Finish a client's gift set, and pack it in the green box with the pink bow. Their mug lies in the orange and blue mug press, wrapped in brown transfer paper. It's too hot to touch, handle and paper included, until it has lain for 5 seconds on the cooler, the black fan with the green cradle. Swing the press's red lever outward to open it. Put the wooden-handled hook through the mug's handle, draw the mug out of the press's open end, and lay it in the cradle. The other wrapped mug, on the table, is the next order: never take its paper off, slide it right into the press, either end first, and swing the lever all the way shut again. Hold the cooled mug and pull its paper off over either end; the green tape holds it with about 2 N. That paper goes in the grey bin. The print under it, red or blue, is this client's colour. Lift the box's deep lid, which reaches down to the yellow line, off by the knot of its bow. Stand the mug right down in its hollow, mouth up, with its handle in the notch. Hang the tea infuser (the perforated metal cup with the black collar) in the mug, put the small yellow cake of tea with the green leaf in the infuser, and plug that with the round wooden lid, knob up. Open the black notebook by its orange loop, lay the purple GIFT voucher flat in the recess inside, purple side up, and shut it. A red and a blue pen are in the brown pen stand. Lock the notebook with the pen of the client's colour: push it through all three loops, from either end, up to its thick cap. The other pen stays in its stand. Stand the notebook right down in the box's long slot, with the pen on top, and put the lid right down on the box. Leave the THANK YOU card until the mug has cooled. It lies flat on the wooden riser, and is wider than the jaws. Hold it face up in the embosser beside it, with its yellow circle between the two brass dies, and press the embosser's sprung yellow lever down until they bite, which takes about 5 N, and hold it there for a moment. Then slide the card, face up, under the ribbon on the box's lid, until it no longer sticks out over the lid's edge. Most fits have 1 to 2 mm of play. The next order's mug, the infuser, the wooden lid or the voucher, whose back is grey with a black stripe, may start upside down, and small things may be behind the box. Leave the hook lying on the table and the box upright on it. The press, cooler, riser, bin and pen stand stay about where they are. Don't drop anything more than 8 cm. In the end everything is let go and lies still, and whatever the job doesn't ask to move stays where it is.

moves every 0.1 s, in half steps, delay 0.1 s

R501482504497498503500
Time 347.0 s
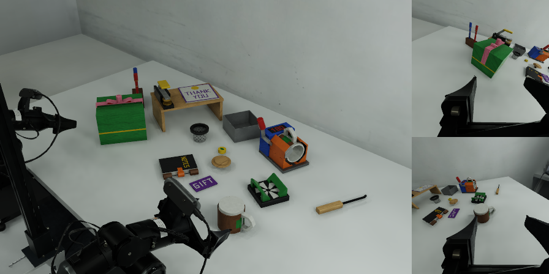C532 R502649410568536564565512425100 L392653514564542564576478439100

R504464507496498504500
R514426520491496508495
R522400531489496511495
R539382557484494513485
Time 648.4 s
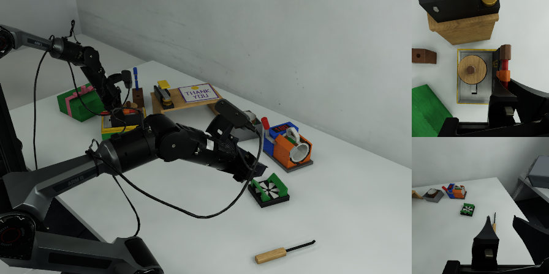C532 R523617414569557544554499416049 L430662535534594509522501402017

L501512501497500500490
L501514501
L500512500
L500508500
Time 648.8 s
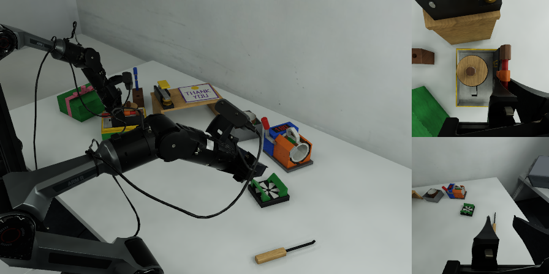C532 R523617414569557544554499416049 L430663535534594508521500402017

L499508499
L499508499
L499508499
L497508497
L499506499
L497506497
L497506497
L499506499
L497506497
L497506497
L497506497
L499504499
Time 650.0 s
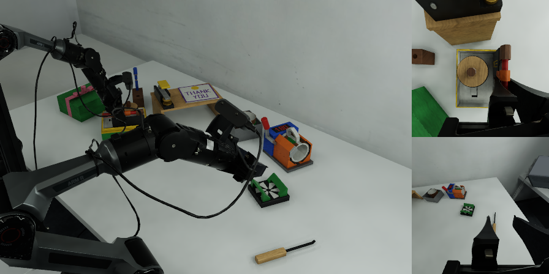C532 R523617414569557544554499416049 L430663535535593508522500402017

L499504499
L497504497
L497506497499500501514
L496504499499500501512
L496504499499500501509
L499496499
L501494499
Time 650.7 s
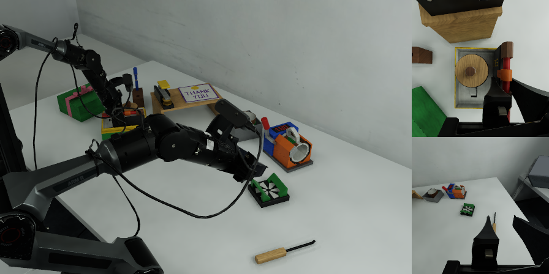C532 R523617414569557544554499416049 L430665535534594507522499402028

L500494500
L500494500
L501494499
L500496500
L500496500
L496480499
L489464497
L482446496
L476434495
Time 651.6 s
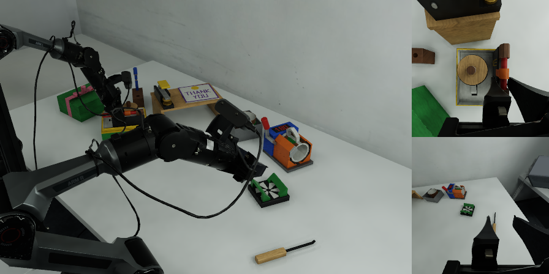C532 R523617414569557544554499416049 L429661535535593507522500402028

L473438501
L473448507499496501500
L471466528500488500500
L470480546501482499500
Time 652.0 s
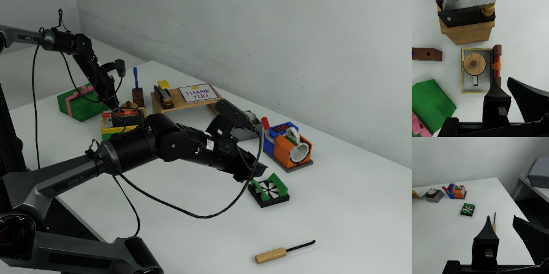C532 R523617414569557544554499416049 L425652535535593507522499402028

L460492576503472494508
L451500598503464492508
L435508617504458490509
L426512628506454489505
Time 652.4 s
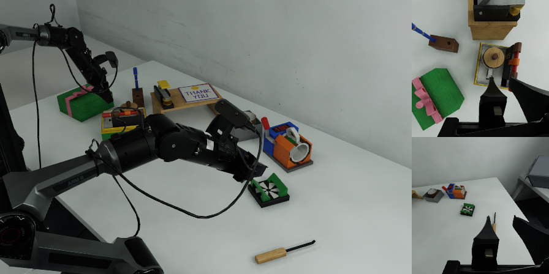C532 R523617414569557544554499416049 L417650547536592513538499408036

L412510628507454490507
L402508623510454490505
L395506611510456490507
L391504603510456493505
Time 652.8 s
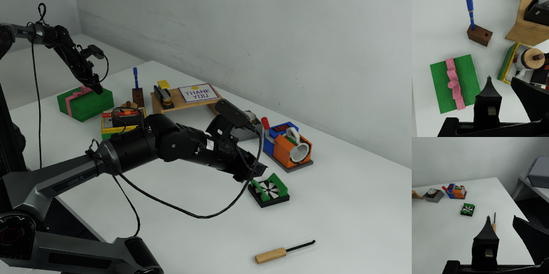C532 R523617414569557544554499416049 L402652566535590526561499421045

L403504584509464494500
L416504568507470496500
L444510549507480496500
L464512538506486497500
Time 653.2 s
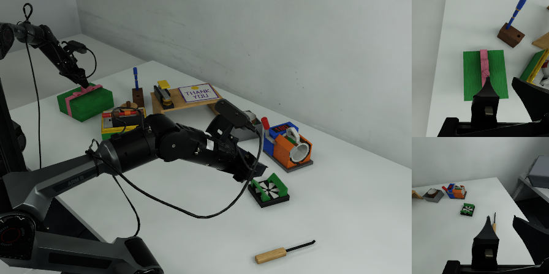C532 R523617414569557544554499416049 L386653579532588536576499435048

L483510525504492499500
L494508517
L500504511
L498502510
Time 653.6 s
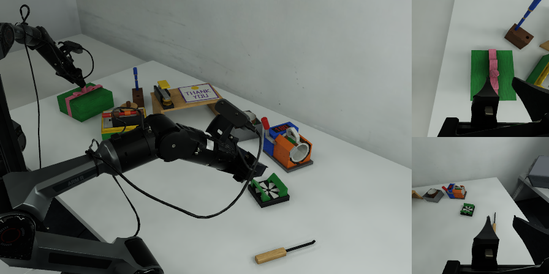C532 R523617414569557544554499416049 L383654581531587538578500437048

L498502510
L498502510
L500502508
L500502506
hold
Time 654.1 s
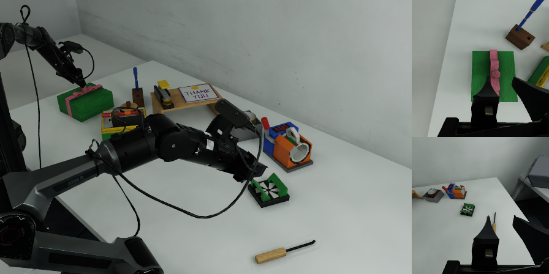C532 R523617414569557544554499416049 L383654582531587539579500438048

hold
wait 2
L504516510
L511532520
L514540523
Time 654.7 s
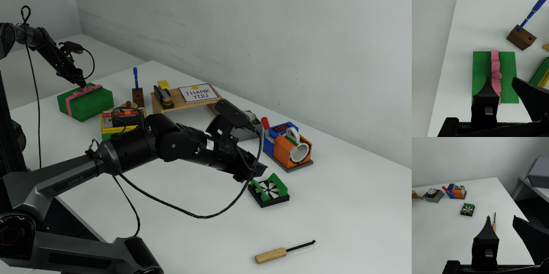C532 R523617414569557544554499416049 L383656583531587539579500439048

L515542521
L513526513
L508510506
L506502500
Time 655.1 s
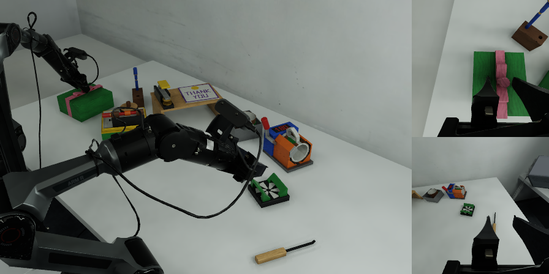C532 R523617414569557544554499416049 L384662587530587539579500439048

L504500499
L504500499
L506500497
L504500499500500500460
L504500499500500500460
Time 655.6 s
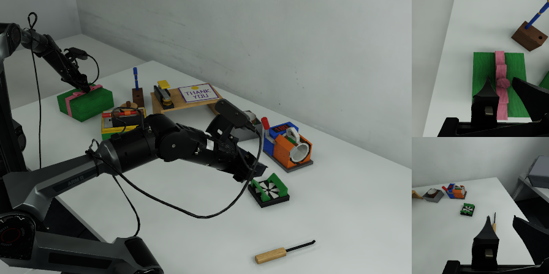C532 R523617414569557544554499416049 L385662587530587539579500439041

L501500499500500500466
L499500499500500500484
L499500499500500500483
L499500499500498500483
